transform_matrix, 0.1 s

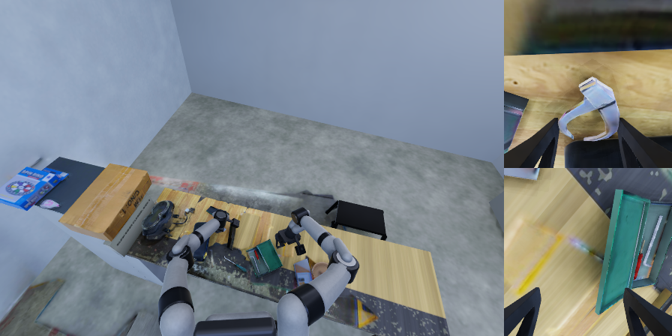R 405 -206 93, -14 30 -94, -39 86 34, 70. L 553 143 22, 2 23 -97, -99 14 1, 49. Camera -70 -44 1184, 68 -2 -73, -4 -100 -2
right matrix: -0.911 -0.385 -0.144 0.405 -0.411 0.859 0.305 -0.206 0.007 0.337 -0.941 0.093; gripper: 0.070
left matrix: -0.137 -0.990 0.022 0.553 -0.963 0.138 0.232 0.143 -0.233 0.010 -0.973 0.022; gripper: 0.049

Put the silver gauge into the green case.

right matrix: -0.912 -0.384 -0.143 0.405 -0.410 0.860 0.305 -0.206 0.005 0.337 -0.941 0.093; gripper: 0.071
left matrix: -0.129 -0.991 0.032 0.556 -0.961 0.133 0.242 0.144 -0.244 0.000 -0.970 0.038; gripper: 0.044
